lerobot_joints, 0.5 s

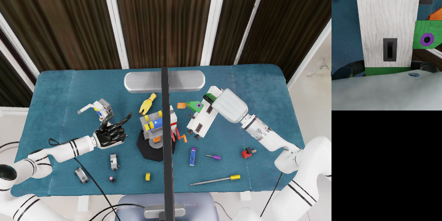R joints 53 -42 -7 -100 -91 84 -18, 454 -200 393, 52 38 -77, 34 73 59, 66, tips -13 87 133, -25 140 150, -24 69 86, -40 74 74, -55 78 62. L joints -48 -54 -7 -84 -54 -59 -24, 432 138 379, 44 -56 70, 36 -60 -71, 85, tips -10 75 139, 1 149 151, 10 72 83, 28 75 80, 45 79 71. Camera -43 0 1238, 49 -2 -87, -6 -100 -1
{"right_j1.pos": 53.4, "right_j2.pos": -42.3, "right_j3.pos": -7.1, "right_j4.pos": -100.3, "right_j5.pos": -90.8, "right_j6.pos": 83.9, "right_j7.pos": -17.9, "right_grip.pos": 62, "right_thumb_x.pos": -12.6, "right_thumb_y.pos": 86.9, "right_thumb_z.pos": 132.9, "right_index_x.pos": -25.3, "right_index_y.pos": 140.2, "right_index_z.pos": 150.3, "right_middle_x.pos": -23.9, "right_middle_y.pos": 68.8, "right_middle_z.pos": 85.9, "right_ring_x.pos": -39.5, "right_ring_y.pos": 74.4, "right_ring_z.pos": 73.5, "right_little_x.pos": -55.4, "right_little_y.pos": 77.6, "right_little_z.pos": 62.1, "left_j1.pos": -48.5, "left_j2.pos": -54.3, "left_j3.pos": -7.0, "left_j4.pos": -84.2, "left_j5.pos": -54.0, "left_j6.pos": -59.1, "left_j7.pos": -24.0, "left_grip.pos": 80, "left_thumb_x.pos": -10.4, "left_thumb_y.pos": 74.9, "left_thumb_z.pos": 138.9, "left_index_x.pos": 1.3, "left_index_y.pos": 148.9, "left_index_z.pos": 151.0, "left_middle_x.pos": 10.2, "left_middle_y.pos": 72.4, "left_middle_z.pos": 83.3, "left_ring_x.pos": 28.4, "left_ring_y.pos": 75.3, "left_ring_z.pos": 79.8, "left_little_x.pos": 45.0, "left_little_y.pos": 79.3, "left_little_z.pos": 70.7}

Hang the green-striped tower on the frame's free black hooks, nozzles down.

{"right_j1.pos": 57.2, "right_j2.pos": -49.0, "right_j3.pos": -4.0, "right_j4.pos": -88.9, "right_j5.pos": -98.9, "right_j6.pos": 89.5, "right_j7.pos": -15.8, "right_grip.pos": 17, "right_thumb_x.pos": -12.6, "right_thumb_y.pos": 86.8, "right_thumb_z.pos": 133.0, "right_index_x.pos": -25.3, "right_index_y.pos": 139.9, "right_index_z.pos": 150.3, "right_middle_x.pos": -23.8, "right_middle_y.pos": 68.8, "right_middle_z.pos": 85.9, "right_ring_x.pos": -39.5, "right_ring_y.pos": 74.4, "right_ring_z.pos": 73.5, "right_little_x.pos": -55.4, "right_little_y.pos": 77.6, "right_little_z.pos": 62.1, "left_j1.pos": -54.4, "left_j2.pos": -57.5, "left_j3.pos": -7.8, "left_j4.pos": -73.9, "left_j5.pos": -48.0, "left_j6.pos": -61.1, "left_j7.pos": -20.6, "left_grip.pos": 87, "left_thumb_x.pos": -10.4, "left_thumb_y.pos": 75.7, "left_thumb_z.pos": 138.5, "left_index_x.pos": 1.3, "left_index_y.pos": 148.9, "left_index_z.pos": 151.0, "left_middle_x.pos": 10.2, "left_middle_y.pos": 72.4, "left_middle_z.pos": 83.3, "left_ring_x.pos": 28.4, "left_ring_y.pos": 75.3, "left_ring_z.pos": 79.8, "left_little_x.pos": 45.0, "left_little_y.pos": 79.3, "left_little_z.pos": 70.7}
